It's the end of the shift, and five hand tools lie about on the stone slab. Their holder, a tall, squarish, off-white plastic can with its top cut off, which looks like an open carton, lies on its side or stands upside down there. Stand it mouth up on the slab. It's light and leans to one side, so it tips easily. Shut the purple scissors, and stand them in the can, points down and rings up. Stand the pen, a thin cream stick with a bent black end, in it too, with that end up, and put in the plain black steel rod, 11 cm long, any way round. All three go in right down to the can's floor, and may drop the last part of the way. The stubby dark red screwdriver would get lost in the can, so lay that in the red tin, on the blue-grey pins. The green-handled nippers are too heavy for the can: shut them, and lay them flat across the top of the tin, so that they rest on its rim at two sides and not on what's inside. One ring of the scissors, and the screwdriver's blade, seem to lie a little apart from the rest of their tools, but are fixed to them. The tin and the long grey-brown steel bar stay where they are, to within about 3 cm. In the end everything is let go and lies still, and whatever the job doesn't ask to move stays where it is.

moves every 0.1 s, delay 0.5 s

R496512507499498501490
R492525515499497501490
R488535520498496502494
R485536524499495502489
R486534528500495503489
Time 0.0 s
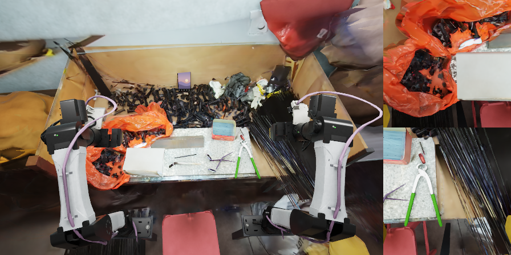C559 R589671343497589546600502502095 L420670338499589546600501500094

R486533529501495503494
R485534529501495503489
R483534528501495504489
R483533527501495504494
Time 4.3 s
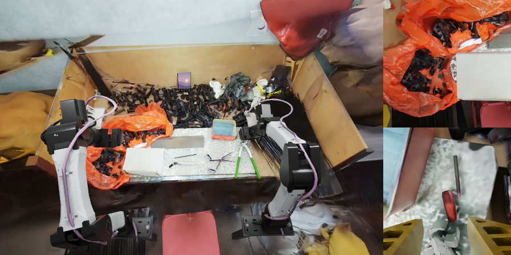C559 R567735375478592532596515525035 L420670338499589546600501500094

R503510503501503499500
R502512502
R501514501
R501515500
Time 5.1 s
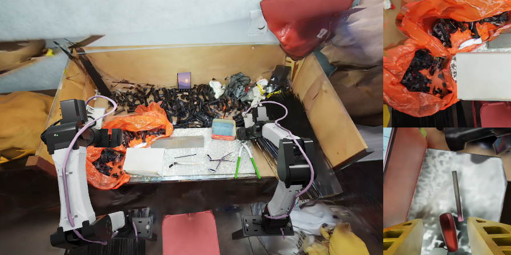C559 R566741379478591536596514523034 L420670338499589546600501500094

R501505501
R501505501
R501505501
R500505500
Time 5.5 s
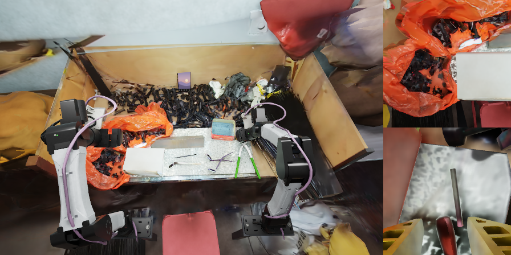C559 R566744379478591535596514523034 L420670338499589546600501500094

R500505499
R500505498
R500505497
R500505497
R500505496
R500504496
R500504496498500500466
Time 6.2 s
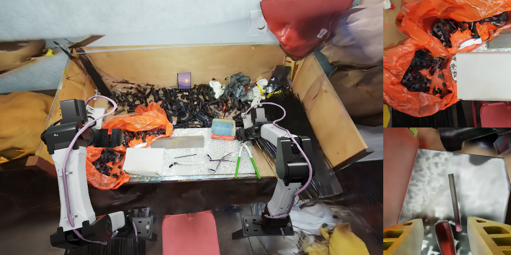C559 R566744380479591536597513521034 L420670338499589546600501500094

R500504496498500500466
R500503495498500500482
R500503495498500500481
R500503495498500500481
R500503495
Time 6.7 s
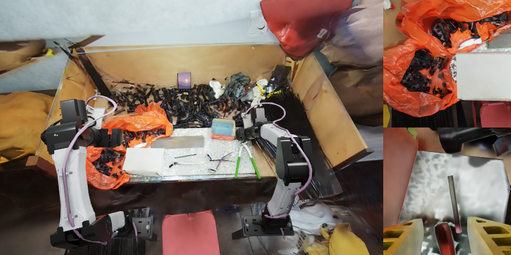C559 R566744380480591537597513521019 L420670338499589546600501500094

R500503495
R500503495
R500503495
R500503495
R500503495
R500503495
R500503495
R500503495
R500503495
R500503495
R500503495
R500503495
R498482495
R495460495
R483442499497500499490
R473426505498500499490
R479432510503501499490
R474434510504502499490
R471440506501503498490
R463448509500503498490
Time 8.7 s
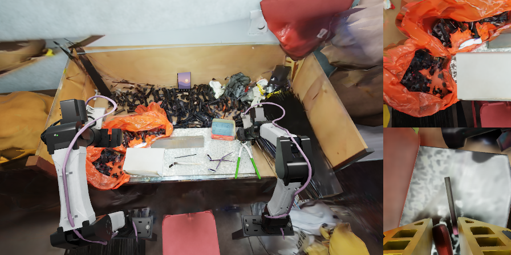C559 R564743377480594529597514520020 L420670338499589546600501500094

R461461513501503498490
R470482507498504498490
R485490503498505498490
R495493506500505498490
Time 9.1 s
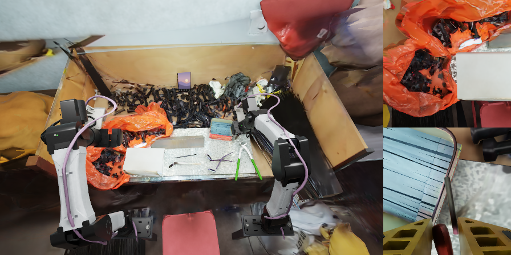C559 R554729379482595526597513521020 L420670338499589546600501500094

R499490510504504499490
R498489515507503500490
R497489515508502501490
R496488516508502501490
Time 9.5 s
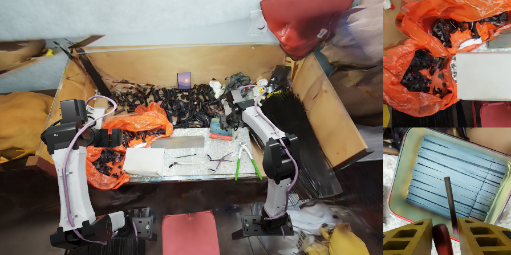C559 R540725380483596521597512522020 L420670338499589546600501500094

R497488516508501501490
R498490515508501501490
R498489515508501501490
R498489515508501501490
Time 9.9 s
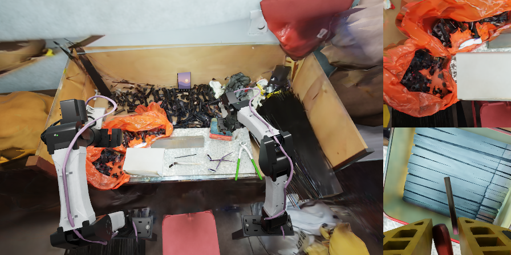C559 R539729380486597518598511519020 L420670338499589546600501500094

R498487514507501501490
R499486513507501501490
R500483512507501501490
R500481513508501501490
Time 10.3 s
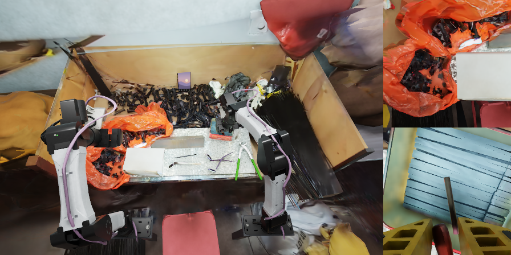C559 R538731380486597518598511519020 L420670338499589546600501500094

R501481512508501501490
R501482512508501501490
R501482511507501501490
R501483509506501501490
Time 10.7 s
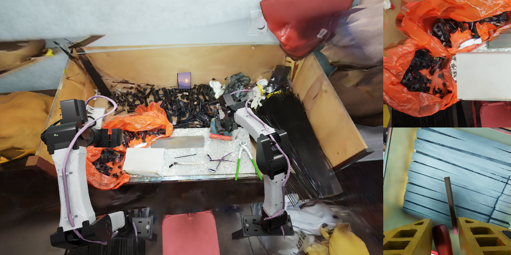C559 R537733381486597518598511519020 L420670338499589546600501500094

R501484507505501501490
R500484506504500502490
R500485505504500502490
R500488504503500501490
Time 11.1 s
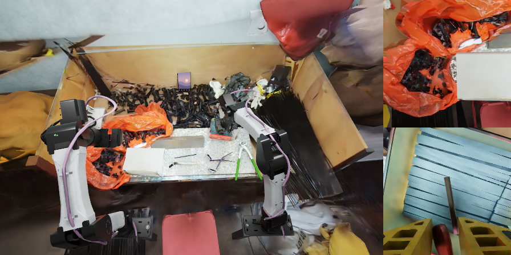C559 R537733382486597520598510519020 L420670338499589546600501500094

R500494502
hold
R501503499
R500503499
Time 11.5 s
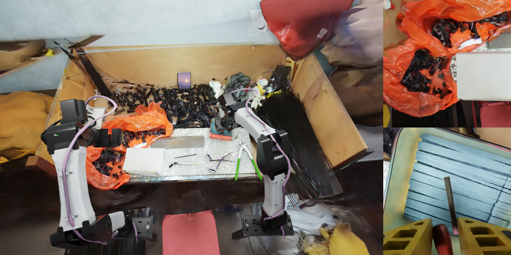C559 R537730383486596523598510519020 L420670338499589546600501500094

R500503498
R500503499
R501503499
R500503499
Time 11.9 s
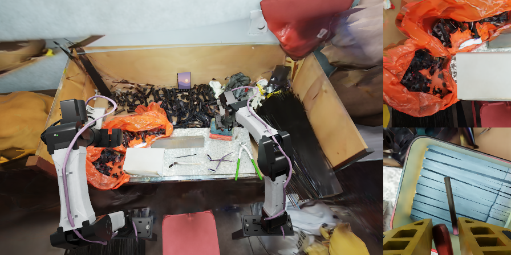C559 R537728384485595526598511519020 L420670338499589546600501500094

R500503499
R500503498
R501503499
R500510501
R499517502
R498522503
R498526504
R499530502
R500527500497500499490
R500525500
R500522500
R500523500
R500525500
R500526499
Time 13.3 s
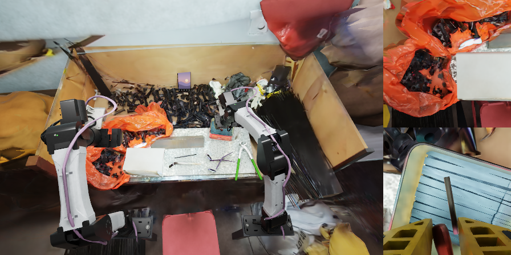C559 R536731386484595526598511519020 L420670338499589546600501500094

R500524498
R501521497
R501518497
R501517497
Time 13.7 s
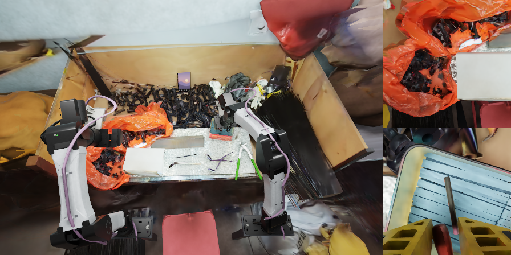C559 R536733387484595527598511519020 L420670338499589546600501500094

R501517497
R501517497497500500490
R501515497
R501510497
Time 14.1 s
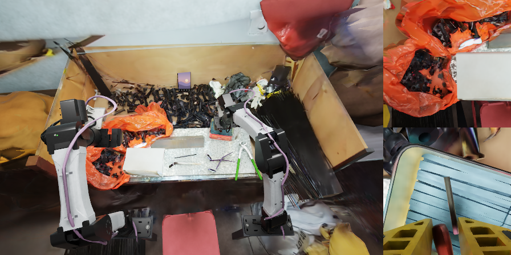C559 R536735387484595527598511519020 L420670338499589546600501500094

R500503499
hold
R500497502
R500498501
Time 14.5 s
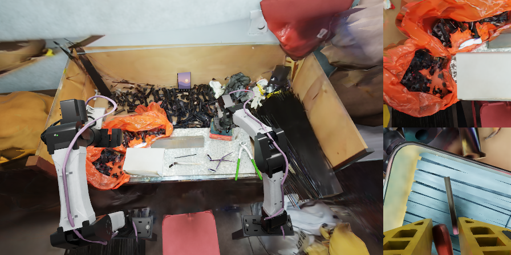C559 R536738386485596525598510519020 L420670338499589546600501500094

R500498501
R500498500
R500498500
R500498500
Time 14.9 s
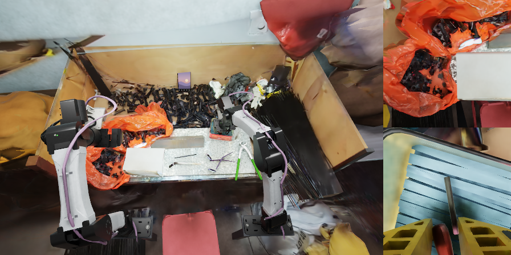C559 R536739386485596524598510519020 L420670338499589546600501500094

R500498500
R500498500
R500498500
R500498500500500500514
R500498500500500500511
R500498500500500500509
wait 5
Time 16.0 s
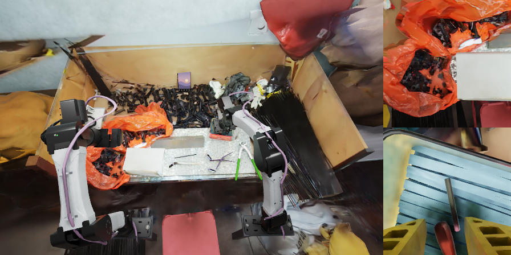C559 R536739386485596524598511519030 L420670338499589546600501500094

hold
R500498501
R500498501
R500498502
R499499501
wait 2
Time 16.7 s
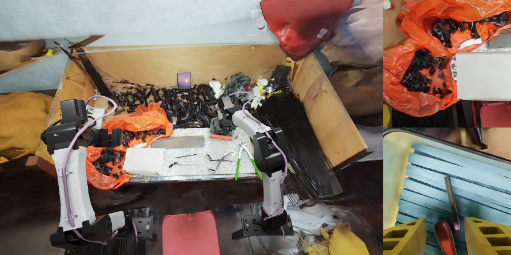C559 R536740386485596524598510519030 L420670338499589546600501500094

hold
R501479498
R502458495
R508448488501501499505
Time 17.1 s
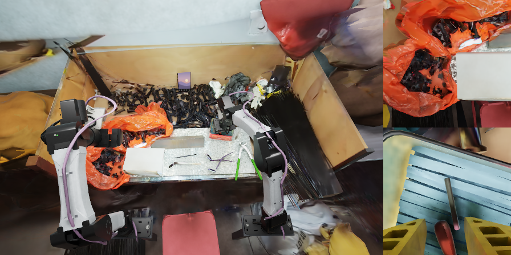C559 R536739386485596524598511519030 L420670338499589546600501500094

R514445480501502499505
R522462468500503497518
R528482461498504496515
R529501459496505495508
R530509460496505495515
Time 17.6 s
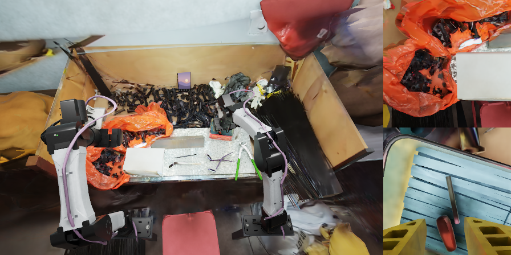C559 R536733386485596524598511519031 L420670338499589546600501500094

R530508464498506495515
R529504467500506495509
R528500469502506495515
R528500471503506496515
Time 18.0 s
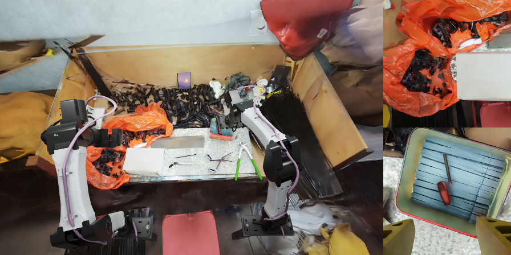C559 R543721376486596525598510517048 L420670338499589546600501500094

R527502471502506496509
R521503480502505496500
R517503484502504496515
R514504486502504497515
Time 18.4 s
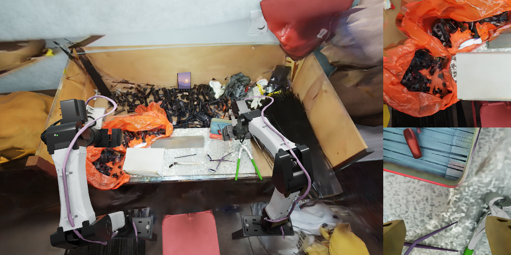C559 R551724364491597522599506512069 L420670338499589546600501500094

R515504485501504497508
R515503486501504497500
R513502489501503497500
R511504490501503497500
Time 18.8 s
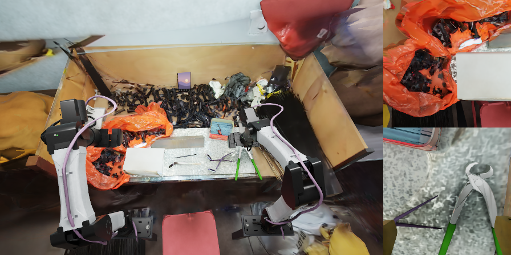C559 R558723356494597523600504508084 L420670338499589546600501500094

R510504490500503497500
R510504490500503497500
R511503491500503497500
R510503491500502497500
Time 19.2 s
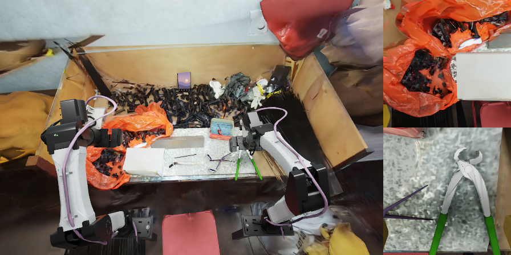C559 R561724352496597523600503506092 L420670338499589546600501500094

R508504493500502498500
R506504494
R505504495
R505503496
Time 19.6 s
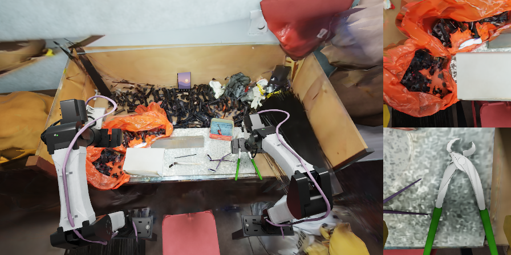C559 R563724350497597523600502505092 L420670338499589546600501500094

R505503496
R505503496
R504503497
R502501499
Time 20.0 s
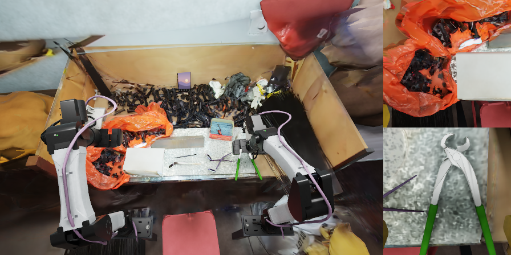C559 R564724349498597523600501504092 L420670338499589546600501500094

hold
hold
hold
hold
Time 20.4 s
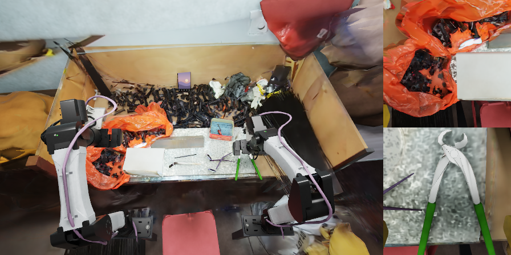C559 R565725348499597523600501503092 L420670338499589546600501500094

hold
R500514503
R501527506
R501526506
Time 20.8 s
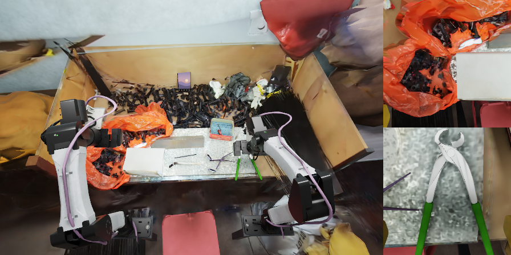C559 R565725348499597523600500503092 L420670338499589546600501500094

R501529509
R500527511
R500528511
R500523508
R500519508
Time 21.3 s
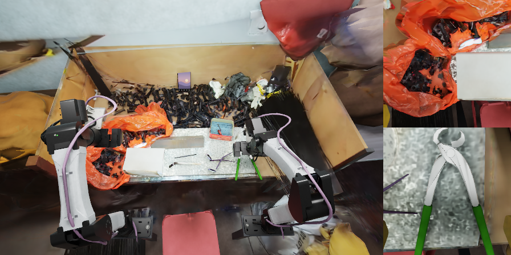C559 R565729348500597523600500502092 L420670338499589546600501500094

R500517507
R500517505
R500516502
R500515502498497499500
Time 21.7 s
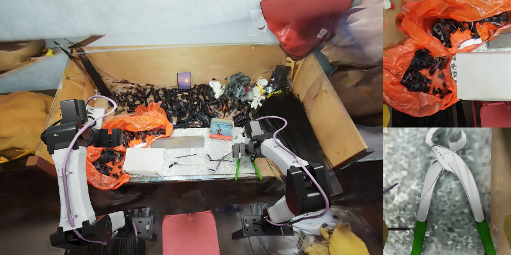C559 R566736350500597524600500502092 L420670338499589546600501500094

R500515502498497499500
R500516502498498499500
R500517501498498500500
R500514500
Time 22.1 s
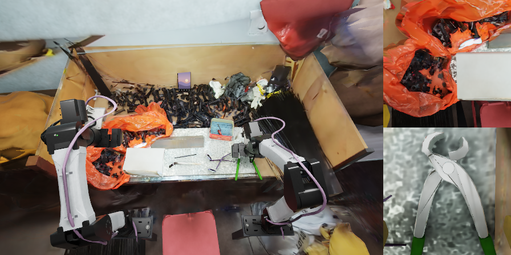C559 R566739352500597525600500501092 L420670338499589546600501500094

R500511500
R500508500498498500500
R500508499497498500500
R500508499497498499500
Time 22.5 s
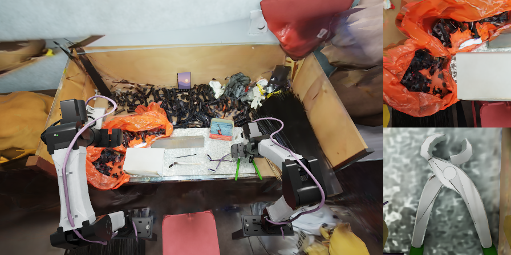C559 R566742353499597525600500502092 L420670338499589546600501500094

R500508498497498499500
R500506499
R499502500
hold
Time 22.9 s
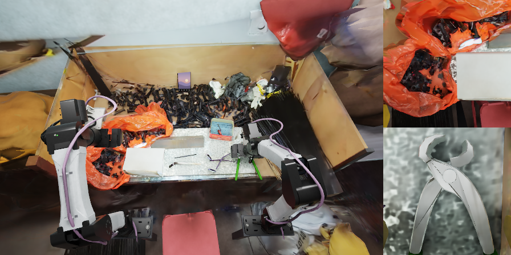C559 R566742353499596526600500502092 L420670338499589546600501500094

hold
hold
hold
hold
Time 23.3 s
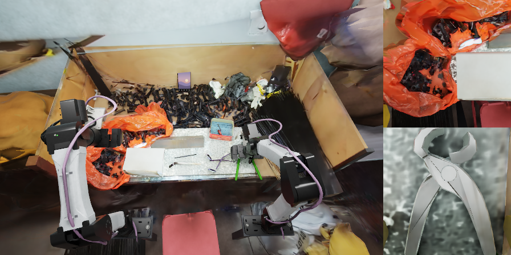C559 R566744352500597524600499503092 L420670338499589546600501500094

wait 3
R500499501500501501460
R500500501500500501460
R500500500500500501460
R499500499500500500460
R500500500500500500460
R500500500500500500464
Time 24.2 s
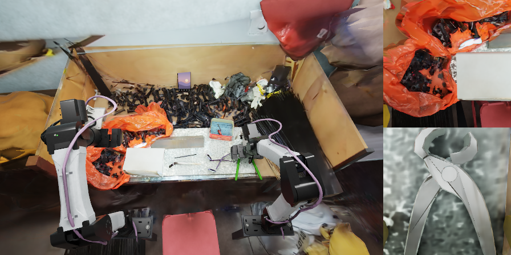C559 R566744352500597524600499504075 L420670338499589546600501500094

R500500500500500500464
R500500500500500500464
hold
hold
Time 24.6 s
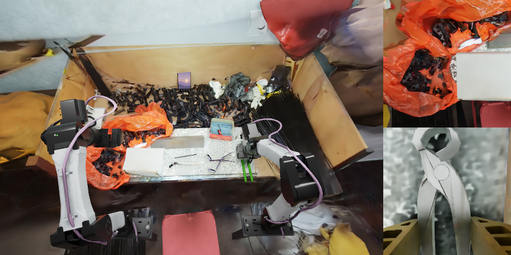C559 R566744353500597524600499503037 L420670338499589546600501500094

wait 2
R498480501500499500490
R497459502500497500490
R490452511500489500490
R484451519503482501490
R480459521503475501490
R477468517501472500490
R474475516499469500490
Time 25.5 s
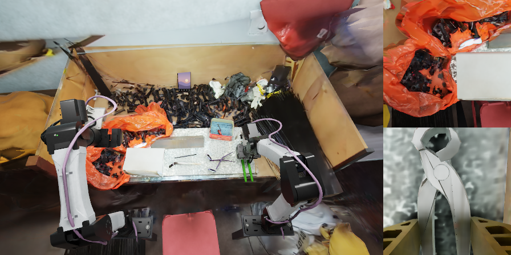C559 R566742352500598521600499504037 L420670338499589546600501500094

R473478516498469500490
R473478517499468500490
R474478517500468500490
R473480517500468500490
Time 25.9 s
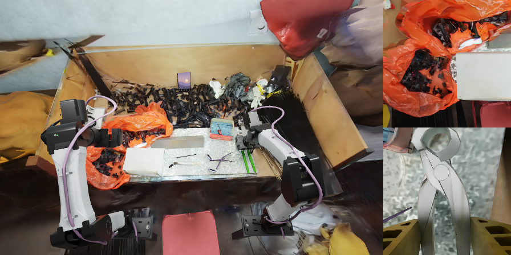C559 R562729361496597525598499521037 L420670338499589546600501500094

R473483516500468501490
R473487516499468501490
R473489515499468501490
R472492515499468501490
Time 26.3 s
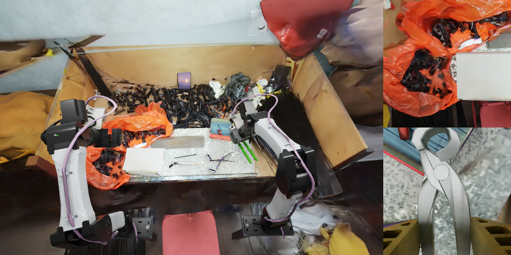C559 R555723368489597521588499548037 L420670338499589546600501500094

R472493514499468501490
R472495513499468501490
R472496513499468502490
R473497512499468502490
